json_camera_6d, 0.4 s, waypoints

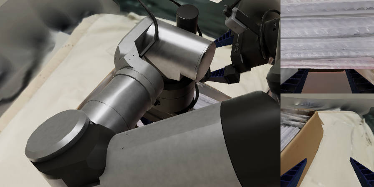R 156 -77 975, -82 18 54, 25 -73 63, 103. L 59 93 864, 7 56 82, 84 41 -35, 81. Camera 795, 0 -65 -76
{"right": {"position": [0.156, -0.077, 0.975], "rotation": [-0.507, -0.657, -0.558, 0.250, -0.732, 0.633], "gripper": 0.103}, "left": {"position": [0.059, 0.093, 0.864], "rotation": [0.531, -0.720, 0.447, 0.845, 0.406, -0.348], "gripper": 0.081}}

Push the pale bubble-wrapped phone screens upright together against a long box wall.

{"right": {"position": [0.155, -0.117, 0.976], "rotation": [-0.503, -0.649, -0.571, 0.251, -0.742, 0.622], "gripper": 0.103}, "left": {"position": [0.045, 0.068, 0.808], "rotation": [0.527, -0.757, 0.387, 0.844, 0.412, -0.344], "gripper": 0.103}}
